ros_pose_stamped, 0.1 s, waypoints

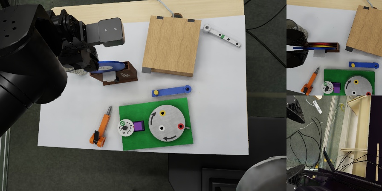R 486 -335 195, 79 22 -57, 27 -96 0, 92. L 302 461 249, 1 0 -100, -99 -14 -1, 5. Camera 147 216 865, 10 17 -98, 3 -99 -17
right_pose: {position: {x: 0.4860, y: -0.3352, z: 0.1952}, orientation: {x: -0.878, y: -0.121, z: -0.459, w: 0.064}}
right_gripper: {position: 0.0924}
left_pose: {position: {x: 0.3021, y: 0.4607, z: 0.2491}, orientation: {x: -0.755, y: 0.656, z: -0.002, w: 0.002}}
left_gripper: {position: 0.0050}

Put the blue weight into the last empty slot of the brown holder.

left_pose: {position: {x: 0.3012, y: 0.4604, z: 0.2175}, orientation: {x: -0.755, y: 0.656, z: -0.001, w: 0.001}}
left_gripper: {position: 0.0000}
